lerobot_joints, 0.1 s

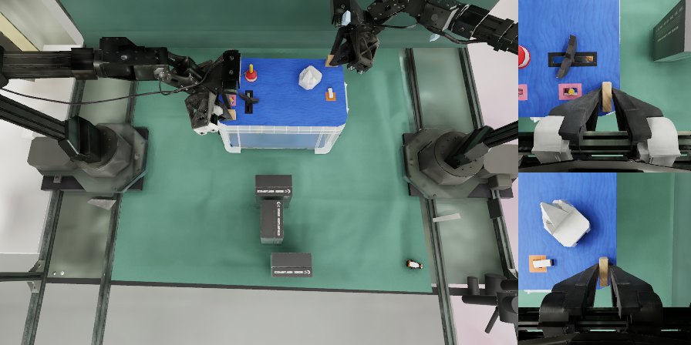R joints -42 -9 22 25 57 -54, 204 -137 199, -1 50 -87, 100 1 -1, 10. L joints 11 -17 31 -8 47 15, 48 110 209, 0 -50 -87, -100 -2 1, 10. Camera -302 24 873, 30 2 -95, 2 -100 -1
{"right_j1.pos": -41.9, "right_j2.pos": -8.9, "right_j3.pos": 21.7, "right_j4.pos": 25.3, "right_j5.pos": 56.8, "right_j6.pos": -53.5, "right_grip.pos": 13, "left_j1.pos": 11.1, "left_j2.pos": -16.7, "left_j3.pos": 30.7, "left_j4.pos": -8.2, "left_j5.pos": 47.0, "left_j6.pos": 15.1, "left_grip.pos": 13}

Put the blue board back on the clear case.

{"right_j1.pos": -41.7, "right_j2.pos": -9.1, "right_j3.pos": 21.7, "right_j4.pos": 25.5, "right_j5.pos": 56.8, "right_j6.pos": -53.1, "right_grip.pos": 0, "left_j1.pos": 10.9, "left_j2.pos": -16.6, "left_j3.pos": 30.9, "left_j4.pos": -7.8, "left_j5.pos": 47.2, "left_j6.pos": 14.9, "left_grip.pos": 0}
